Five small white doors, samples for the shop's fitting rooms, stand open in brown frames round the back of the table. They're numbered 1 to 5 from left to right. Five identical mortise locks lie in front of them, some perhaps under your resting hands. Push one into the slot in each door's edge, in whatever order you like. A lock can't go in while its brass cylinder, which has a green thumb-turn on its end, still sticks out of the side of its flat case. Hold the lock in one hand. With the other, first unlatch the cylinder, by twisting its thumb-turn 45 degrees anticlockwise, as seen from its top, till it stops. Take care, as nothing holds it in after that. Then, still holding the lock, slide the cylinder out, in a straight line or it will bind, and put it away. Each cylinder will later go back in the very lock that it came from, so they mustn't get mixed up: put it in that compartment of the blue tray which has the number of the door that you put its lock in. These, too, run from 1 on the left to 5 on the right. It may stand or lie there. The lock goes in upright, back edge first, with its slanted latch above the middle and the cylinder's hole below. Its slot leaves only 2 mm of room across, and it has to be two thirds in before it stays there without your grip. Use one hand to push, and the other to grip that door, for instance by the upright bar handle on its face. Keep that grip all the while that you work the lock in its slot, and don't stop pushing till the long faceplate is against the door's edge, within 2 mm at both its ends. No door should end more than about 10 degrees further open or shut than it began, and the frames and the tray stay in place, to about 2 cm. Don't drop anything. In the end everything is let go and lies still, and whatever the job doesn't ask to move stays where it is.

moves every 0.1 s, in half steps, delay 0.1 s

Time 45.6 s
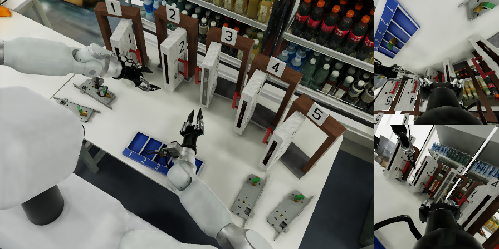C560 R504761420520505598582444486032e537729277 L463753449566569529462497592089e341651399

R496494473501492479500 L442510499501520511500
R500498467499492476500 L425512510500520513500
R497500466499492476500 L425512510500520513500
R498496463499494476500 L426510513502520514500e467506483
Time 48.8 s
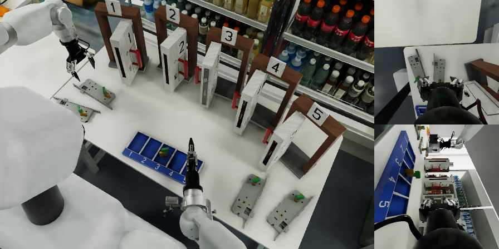C560 R496759384495498600499400498032e547709254 L385771472515597483558505581089e353657405

R504500500
hold
hold
hold
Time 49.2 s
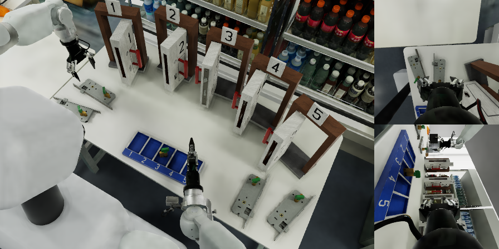C560 R497759384495498600499400498032e546710253 L385771472515597483558505581089e354657405

hold
hold
hold
hold
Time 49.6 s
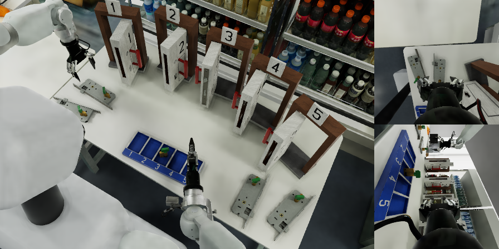C560 R497759384495498600499400498032e546710253 L385772472515597483559505581089e354657406

L505530496
L510558493
L505548491
L504544494
L507548497
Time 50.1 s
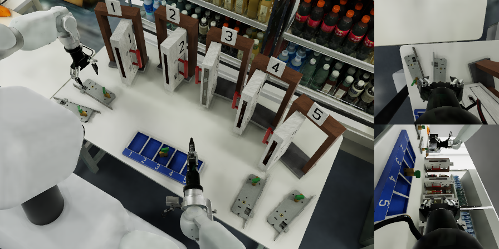C560 R497759384495498600499400498032e546710253 L387780471515597483559506581089e356661407

L505548491
L502538495
L504530498
L504528498
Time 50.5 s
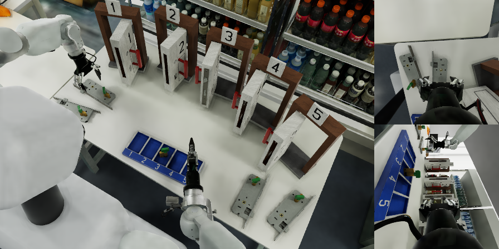C560 R497759384495498600499400498032e546710253 L388789470515597482559506581089e358665408

L502518499
L501514502
L503512501
L502514499
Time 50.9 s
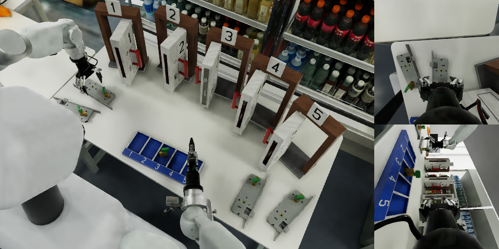C560 R497759384495498600499400498032e546710253 L388792469514597482559506581089e359667408

L502514499
L502516499
L503514501
L501508502503500501460
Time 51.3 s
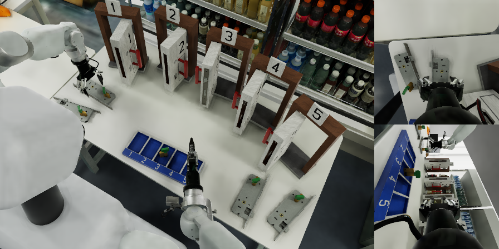C560 R497759384495498600499400498032e546710253 L389795468514597482559506581089e359668409

L502502504503500501460e490504498
L499498503500500500460e490504498
L496502497499498498460
L496502497500498500460
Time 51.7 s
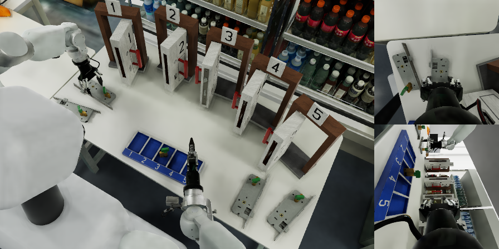C560 R497759384495498600499400498032e546710253 L390796469514598483559505580068e359669409

L496502497500498500460
hold
hold
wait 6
L497474499
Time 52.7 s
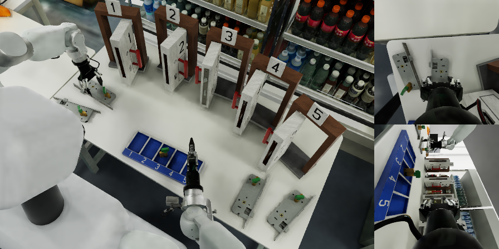C560 R497759384495498600499400498032e546710253 L390796469514598484559505581068e358668408

L497446499
L514410498498486496490
L535392494498472492490
L550414480497472490490
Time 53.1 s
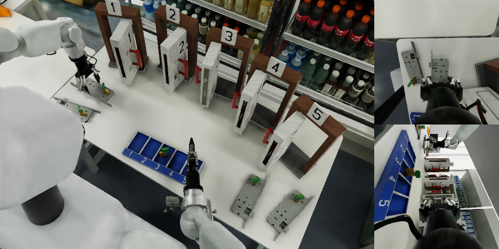C560 R497759384495498600499400498032e546710253 L390786466515597482553507585068e354663407

L557440470497476490490
L561456462498480492490
L541468480499490494490
L545472478499490494490
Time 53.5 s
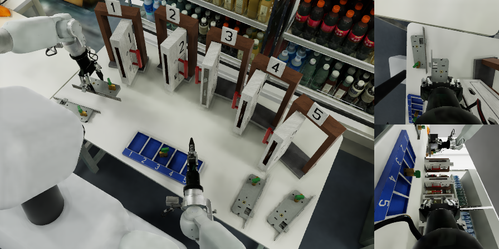C560 R497759384495498600499400498032e546710253 L399776459522596483538507592068e348655403

L551476473499482494490
L568470461498480492490
L545476478499488494490
L547478477501490493490e480498492
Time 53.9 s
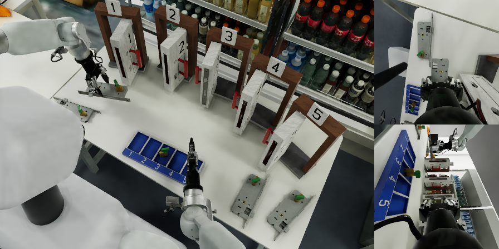C560 R497759384495498600499400498032e546710253 L407774452526595484527508596068e345652401

L554478474502482495490
L573474458498482492490
L552476475499490494490
L545480478500490496490
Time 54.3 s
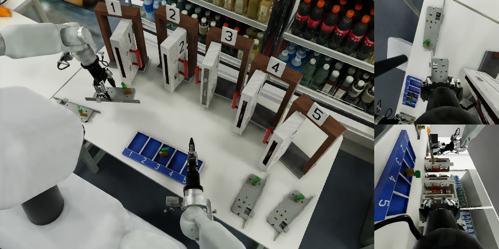C560 R497759384495498600499400498032e546710253 L417772445530594486517509598068e343652400

L554482474500484496490
L571476459499484494490
L548478475501490493490
L547480477502490495490
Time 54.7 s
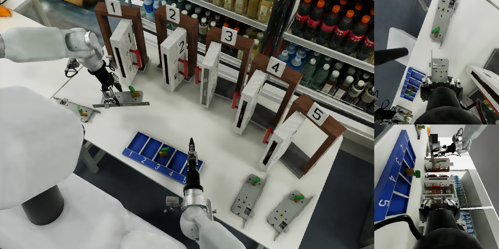C560 R497759384495498600499400498032e546710253 L426771438532594489506510599068e342651400

L556482473501484497490
L572478456500486496490
L548484470500492496490e521478501
L544486472498492496490e528472502
